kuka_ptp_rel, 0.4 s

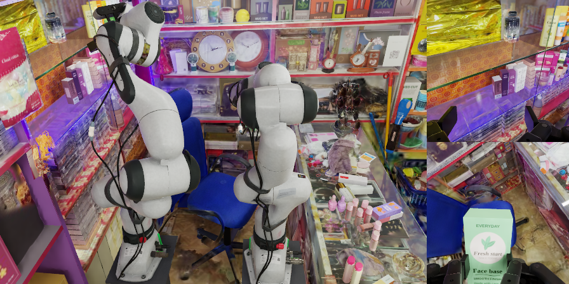R joints 2 -22 2 -144 7 151 27, 539 -208 384, 49 7 -87, -40 -87 -30, 46. L joints 39 -70 -16 -125 15 116 -30, 270 367 802, 51 76 -40, 83 -56 0, 89. Camera -889 -178 1111, 85 11 -52, 10 -99 -5

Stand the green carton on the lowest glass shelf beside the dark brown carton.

R: PTP_REL {A1 6.69, A2 2.23, A3 3.85, A4 4.62, A5 0.96, A6 3.61, A7 -5.38}
R: GRIP(5.4)
